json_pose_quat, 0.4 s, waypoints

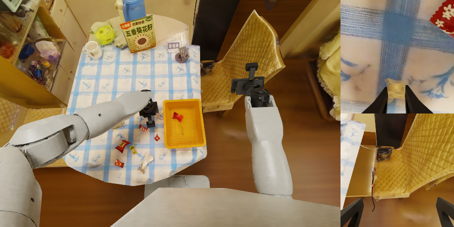R 601 -292 239, 79 -10 -61, -1 -99 15, 89. L 507 175 18, 0 0 -100, -20 98 0, 20. Base. Head 0 69. Camera 159 58 932, 36 0 -93, 1 -100 0
{"right": {"position": [0.601, -0.292, 0.239], "rotation": [0.068, 0.896, 0.029, 0.437], "gripper": 0.089}, "left": {"position": [0.507, 0.175, 0.018], "rotation": [0.002, 0.102, -0.995, -0.002], "gripper": 0.020}, "base": [0.000, 0.000, 0.000], "head": [0.000, 1.198]}

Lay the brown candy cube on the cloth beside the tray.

{"right": {"position": [0.600, -0.292, 0.239]}, "left": {"position": [0.494, 0.167, 0.046], "rotation": [0.005, 0.091, -0.996, -0.002], "gripper": 0.000}}
